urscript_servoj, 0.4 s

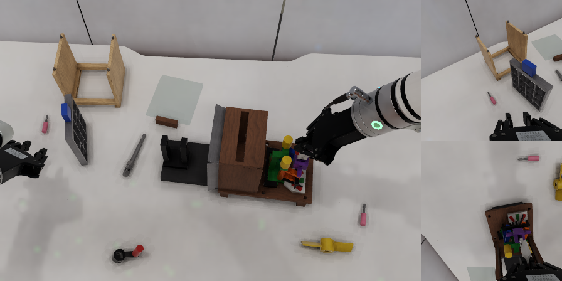R joints 59 79 -136 -67 -80 -54 -44, 414 -81 145, 12 48 -87, -97 23 0, 6. L joints -4 -77 116 85 -51 -27 8, 417 369 86, 64 -9 -76, -36 -91 -20, 25. Camera 94 51 776, 46 2 -89, 4 -100 0
servoj([1.0248, 1.3789, -2.3734, -1.1775, -1.3940, -0.9409, -0.7666]) # right
rq_move(230) # right
servoj([-0.0758, -1.3404, 2.0267, 1.4782, -0.8829, -0.4675, 0.1369]) # left
rq_move(153) # left

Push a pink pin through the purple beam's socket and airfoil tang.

rq_move(255) # right
servoj([-0.1752, -1.4919, 1.8946, 1.3170, -0.7601, -0.5925, -0.0979]) # left
rq_move(155) # left
